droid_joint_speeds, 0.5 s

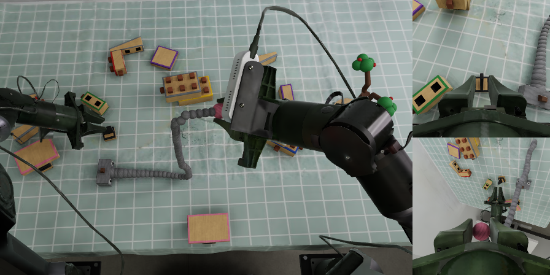R joints 37 73 -89 15 62 -50, 245 -47 369, 46 61 -64, -88 22 -42, 24. L joints 14 109 -68 -47 65 -65, 367 244 71, 16 -63 -76, -97 -24 0, 20. Camera 3 -12 856, 38 -1 -93, -3 -100 0

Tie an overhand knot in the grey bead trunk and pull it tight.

[-0.18, 0.04, 0.17, 0.00, -0.02, -0.17, 1.00, 0.00, 0.00, 0.00, 0.00, 0.00, 0.00, 0.81]
